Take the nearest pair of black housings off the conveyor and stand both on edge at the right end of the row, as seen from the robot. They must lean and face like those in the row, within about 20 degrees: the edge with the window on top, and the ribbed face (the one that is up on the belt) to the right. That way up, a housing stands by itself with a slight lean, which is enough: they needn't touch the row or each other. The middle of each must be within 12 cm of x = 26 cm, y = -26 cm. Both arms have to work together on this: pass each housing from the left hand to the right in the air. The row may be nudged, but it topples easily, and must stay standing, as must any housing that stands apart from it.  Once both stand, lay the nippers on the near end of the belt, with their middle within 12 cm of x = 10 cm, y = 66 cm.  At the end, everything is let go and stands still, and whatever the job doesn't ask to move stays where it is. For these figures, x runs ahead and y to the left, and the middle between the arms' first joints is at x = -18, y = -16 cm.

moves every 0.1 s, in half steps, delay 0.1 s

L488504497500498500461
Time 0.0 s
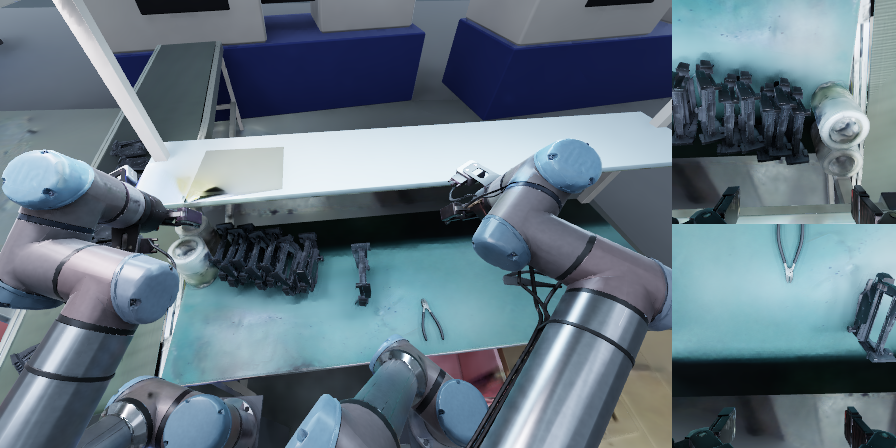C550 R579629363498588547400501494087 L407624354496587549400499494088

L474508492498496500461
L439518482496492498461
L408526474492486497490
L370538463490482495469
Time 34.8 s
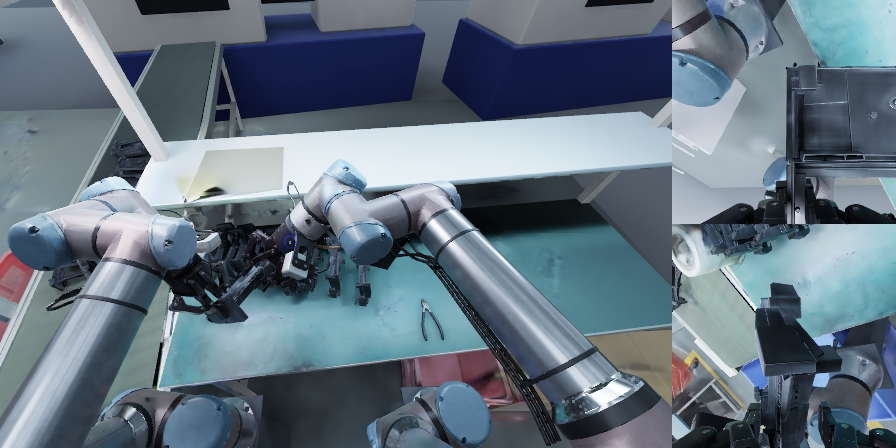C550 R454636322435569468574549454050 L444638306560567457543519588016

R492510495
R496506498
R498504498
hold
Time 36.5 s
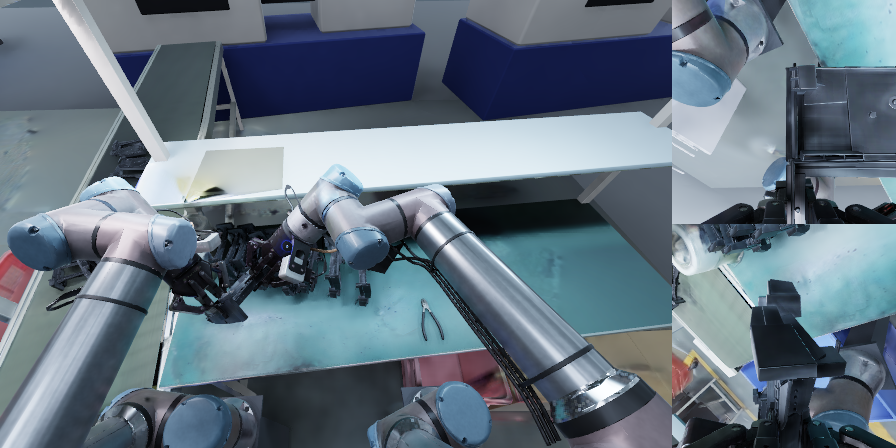C550 R453638321435569468574549454017 L444638306560567457543519588016

L500498500500500500534
L496494504500500500530
L491490507500500500515
L477474519
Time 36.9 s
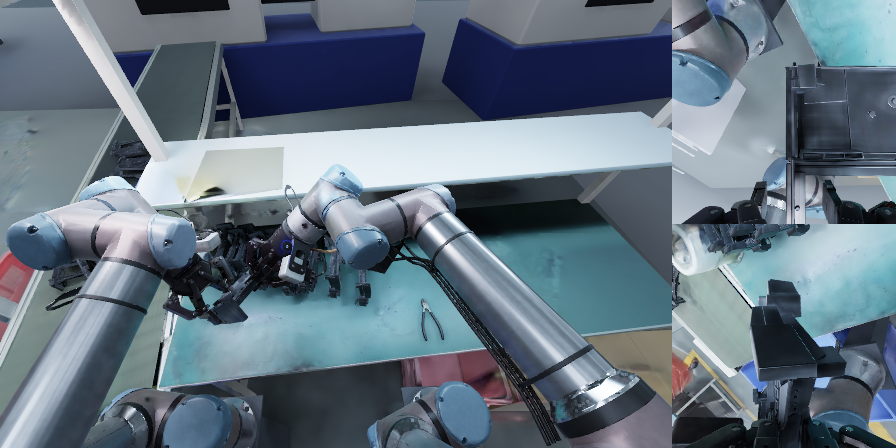C550 R453638321435569468574549454017 L444637306560567457543519588049

L462460528
L449448539496496504500
L441440544492490505500
R508500503498506500490 L445448547483478511500
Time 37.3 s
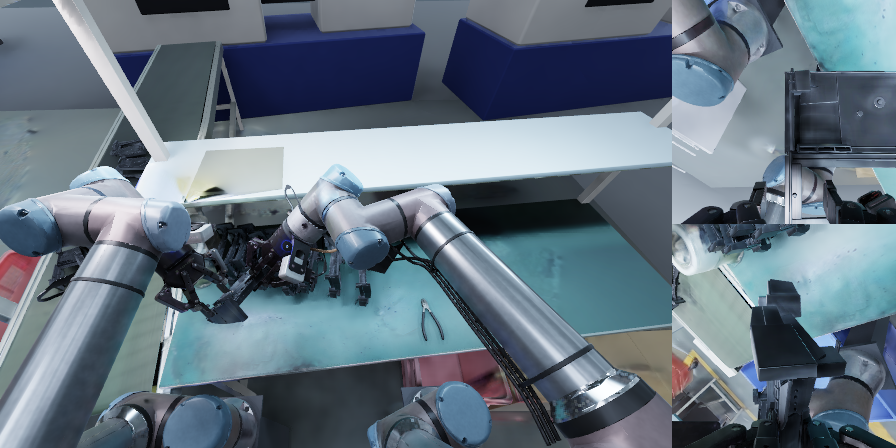C550 R453638321435569468574549454017 L440633309560567457542519589049

R516500507496512500490 L451458547475468514500
R537498514490530497490 L465478544467454522500
R557498524486544497490 L475492542458442527500
R580498533478564497490 L483506539452434531500
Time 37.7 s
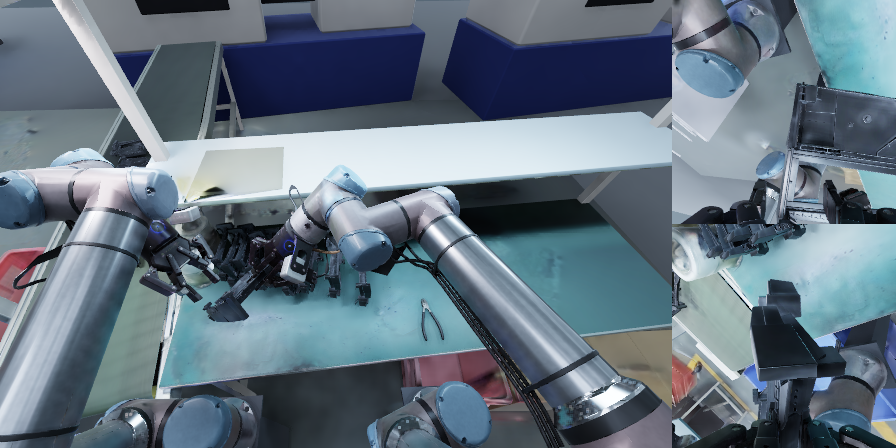C550 R454638322433569470572547449017 L435628314561567458530530591049

R598500540474578496490 L489512539448428535500
R609500545470588498490 L493518540446426535500
R615500548470594498490 L496520538444424536500
R619500548468596498490 L496522538444424536500
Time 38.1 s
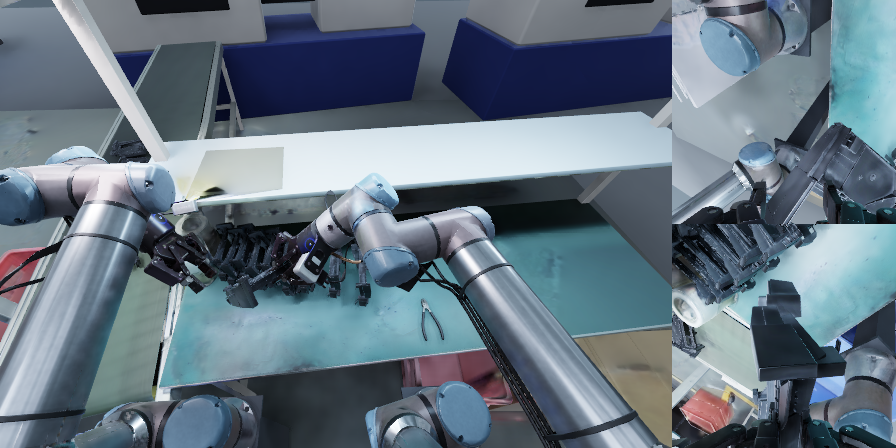C550 R465637327428567485553540425017 L433629319564567462498550586049

R621502550468598498490 L496522538444422536500
R623502550468598498490 L496522538444422536500
R625502550468598498490 L496524536444422536500
R625504550468598498490 L496524536444422536500
